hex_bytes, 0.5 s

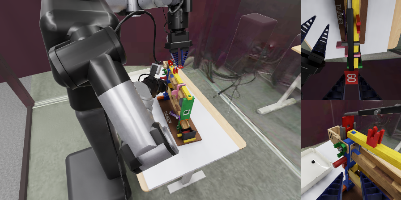R 64 583 700, 43 31 85, 90 -3 -44, 29. L 135 475 681, 9 93 -35, 97 -1 23, 22. Camera 821, 0 72 69, 100 0 0

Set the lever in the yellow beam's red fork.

800800800800800800B797AF8428877FE7F97C4FFF
